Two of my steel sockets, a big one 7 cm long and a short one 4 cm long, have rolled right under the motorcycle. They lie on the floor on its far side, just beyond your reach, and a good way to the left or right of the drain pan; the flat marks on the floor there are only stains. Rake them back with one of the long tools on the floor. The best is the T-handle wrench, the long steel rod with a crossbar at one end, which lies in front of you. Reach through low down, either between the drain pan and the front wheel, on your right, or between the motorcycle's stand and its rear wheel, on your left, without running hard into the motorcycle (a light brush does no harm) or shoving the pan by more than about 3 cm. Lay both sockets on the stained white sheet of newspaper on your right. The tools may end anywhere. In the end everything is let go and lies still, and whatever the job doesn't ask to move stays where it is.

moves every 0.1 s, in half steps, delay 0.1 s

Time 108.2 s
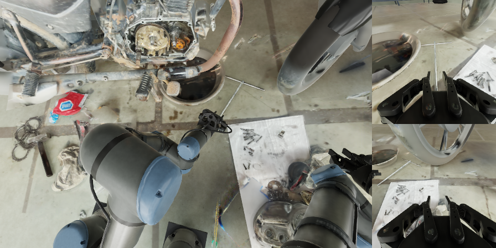C572 R620682273496574567600500506041 L520718326544560567583500444035

L530570544512500492500
L522560532508500494500
L511546515505500496500
L508538512
L503520505
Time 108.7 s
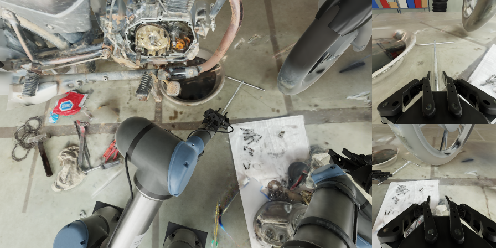C572 R620683273496574567600500506041 L523729332546555570583500444035

L501508502
hold
hold
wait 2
L500500500502500499465
L500500500502500499465
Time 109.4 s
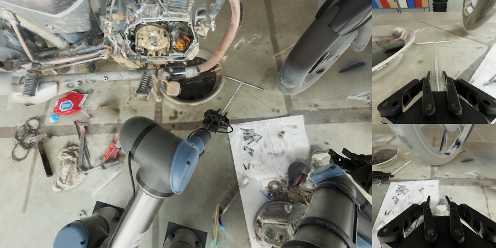C572 R620683273496574567600500506041 L523730332547554570583500444028

L500502500500500500466
L500502500500500500480
L500502500500500500490
L500502500500500500490
L500502500500500500490
